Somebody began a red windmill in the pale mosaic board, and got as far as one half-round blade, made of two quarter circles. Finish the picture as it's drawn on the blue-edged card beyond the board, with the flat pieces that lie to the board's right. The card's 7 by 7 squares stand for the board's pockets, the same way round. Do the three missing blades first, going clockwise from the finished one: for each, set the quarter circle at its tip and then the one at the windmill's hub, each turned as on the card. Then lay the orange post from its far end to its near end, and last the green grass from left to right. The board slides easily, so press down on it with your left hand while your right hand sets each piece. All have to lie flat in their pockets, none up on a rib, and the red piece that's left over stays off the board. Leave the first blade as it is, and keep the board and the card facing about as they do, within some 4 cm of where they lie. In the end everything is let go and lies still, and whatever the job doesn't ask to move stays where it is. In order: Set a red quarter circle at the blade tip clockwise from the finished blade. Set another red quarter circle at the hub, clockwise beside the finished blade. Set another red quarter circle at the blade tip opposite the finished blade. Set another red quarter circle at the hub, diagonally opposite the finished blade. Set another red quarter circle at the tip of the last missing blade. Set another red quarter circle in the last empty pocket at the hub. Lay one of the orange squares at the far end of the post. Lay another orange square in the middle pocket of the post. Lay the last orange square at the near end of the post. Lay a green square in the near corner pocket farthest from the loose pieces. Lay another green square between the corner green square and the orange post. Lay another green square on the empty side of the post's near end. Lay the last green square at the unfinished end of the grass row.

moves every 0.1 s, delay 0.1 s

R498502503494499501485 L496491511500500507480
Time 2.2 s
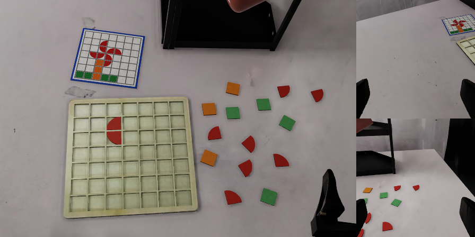C562 R578634299512522597599497489100 L429638292507540591597518485100

R496503506488498502485 L492482523501500513480
R496501506488498502493 L492479524503500513490
R494500508487497502484 L499476531505504514478
R493502510485496502485 L506480536503508515479
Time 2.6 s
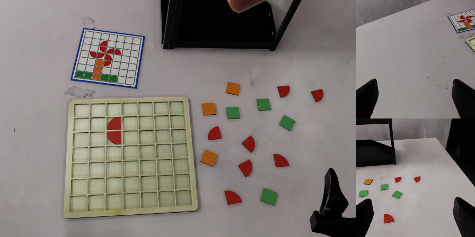C562 R577636300510535593599497490078 L427635298502542591594530484070

R494502509488497501493 L508484532502508512490
R494503510488497501484 L516488532502511510479
R494505512486497501484 L522495533501514509479
R495504511487497501492 L521498528500513507490
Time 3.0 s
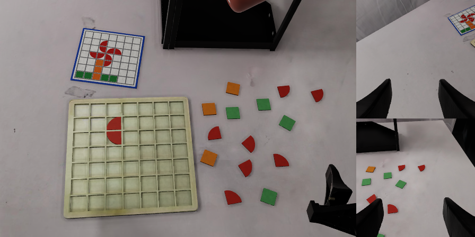C562 R575638303506550587600497494056 L430633309507545589587541473041

R494505513487497502482 L525502527500515505479
R493508515485497502483 L530508526498517503479
R494507513488497502492 L527508521498515500490
R493510515487497501500 L530511518497516498479
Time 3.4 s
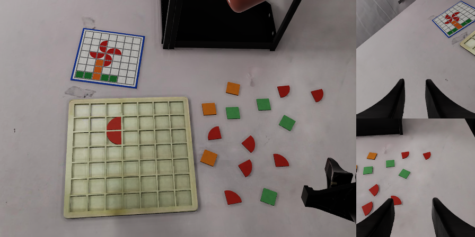C562 R573640307503563578600498498039 L438635316519548586577547457020

R492513517485497501500 L532516516495516497479
R493511514487498501500 L526513513496513497493
R494514515487498501500 L528516510495514496500
R493519517485497501500 L531520508494515495500
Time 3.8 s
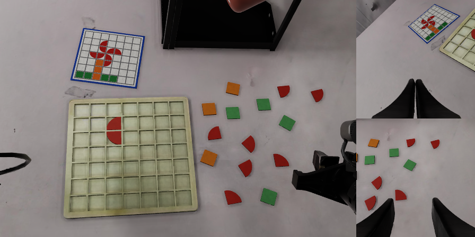C562 R571645311501574567600498501039 L446642320532553578570542442000

R494515514488498500500 L525516506495512495500
R492519515486497500500 L526518502494513494500
R491525516483497501500 L529522500492514492500
R494519513488498500500 L523516500493511493500
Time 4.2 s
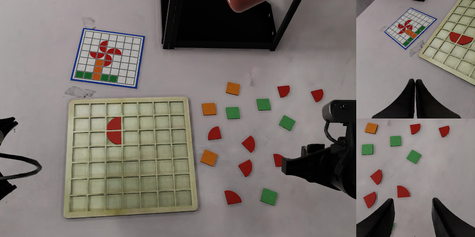C562 R569652315499585553600499504039 L455649321547557567562533429000

R492524512487497500500 L524517496492511492500
R490529513485497501500 L526520493491512491500
R492523510488498501500 L520516494493509493500
R492524508488498501500 L518513493493509492500
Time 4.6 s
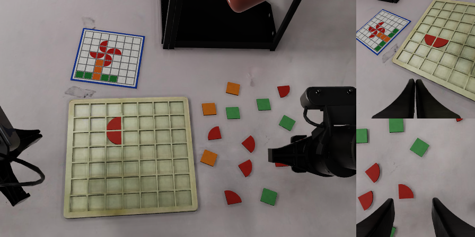C562 R566661319498592538600499506039 L462656319559559555554522419000

R492524506489498500500 L517512493493508492500
R492525506489498500500 L517512492492508492500
R493520505491498500500 L514509494494506494500
R496511503494499500500 L512508494494505494500
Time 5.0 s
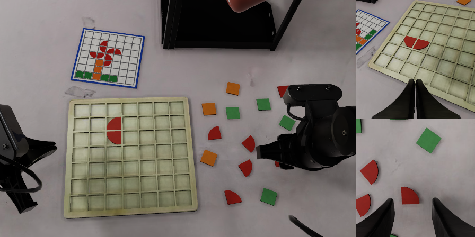C562 R564668320498596528600499509039 L467660317567559545548512413000

R497505502497500501500 L511507494495505494500
R498502501 L510506494495504494500
R498501501 L509505494495504495500
L508504495496503495500
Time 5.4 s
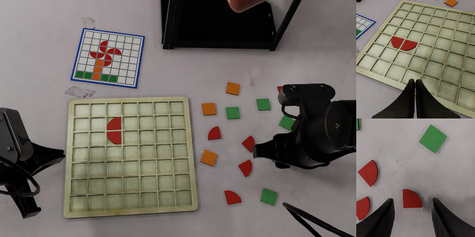C562 R564669320498597526600500509039 L469662315572558539544506410000

L507504496496503495500
L507504496496503495500
L506503497497502496500
L504502498498501497500
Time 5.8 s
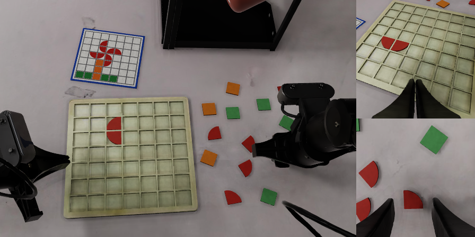C562 R564669321497597525600500509039 L471664313575556534541501409000

L502501500
L502500500
L502499501
L502499501
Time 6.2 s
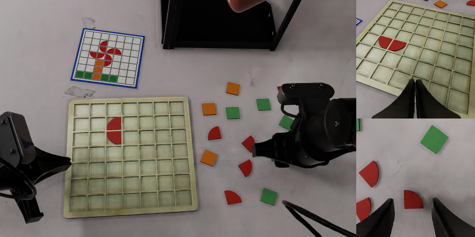C562 R564670321497597525600500509039 L471664313576556534541500409000

L502499501
hold
hold
hold
hold
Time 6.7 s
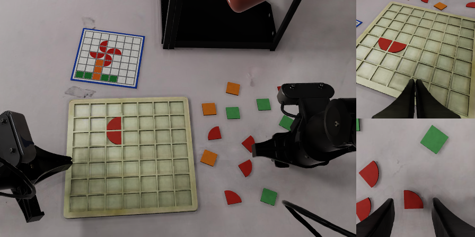C562 R564670321497597525600500509039 L472664313576555534541499409000

hold
R500504499499499499500
R500508499498499499500
R500510498497499499500
R501510498497499499500
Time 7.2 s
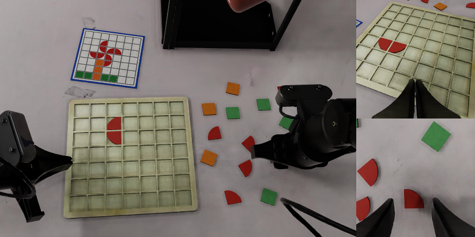C562 R563672320498598522600500509039 L472664313576555534541499409000

R501508499
R501506500499499499500
R501504501
R501504501500499499500
